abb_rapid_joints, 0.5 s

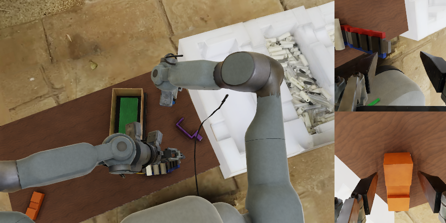R joints 32 75 -113 74 0 2 -40, 573 -163 199, 24 -11 -96, 41 91 -1, 53. L joints 155 54 -97 -121 -161 11 -36, 262 -88 344, -10 -55 -83, -14 -82 56, 56. Camera 98 -5 1447, 29 -9 -95, -29 -96 0
T_ROB_R: MoveAbsJ [32.5,74.8,-113.0,74.4,0.3,1.8,-39.9], vmax, fine, tool0;
T_ROB_R: g_MoveTo 53.5;
T_ROB_L: MoveAbsJ [154.6,54.0,-97.1,-121.3,-160.9,10.7,-36.4], vmax, fine, tool0;
T_ROB_L: g_MoveTo 56.2;

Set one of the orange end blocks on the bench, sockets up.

T_ROB_R: MoveAbsJ [30.0,73.7,-110.2,73.1,-2.8,2.2,-41.2], vmax, fine, tool0;
T_ROB_R: g_MoveTo 52.5;
T_ROB_L: g_MoveTo 55.5;
